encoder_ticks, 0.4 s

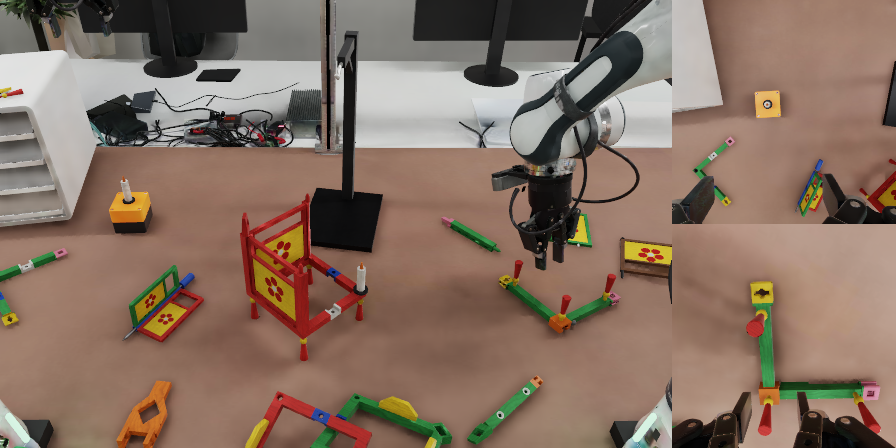R joints 15 0 4 -146 -2 130 -8, 351 -416 115, -27 -13 -95, 48 -88 -1, 38. L joints -2 -3 -7 -97 -1 99 -7, 558 450 466, 9 -3 -100, 1 -100 4, 84. Camera -502 0 817, 81 -1 -59, 0 -100 1
2217,2053,2090,388,2020,3523,1955,38,2024,2011,1973,946,2033,3175,1965,84

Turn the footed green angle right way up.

2224,2070,2095,360,2011,3572,1969,38,2024,2011,1973,946,2033,3175,1965,84
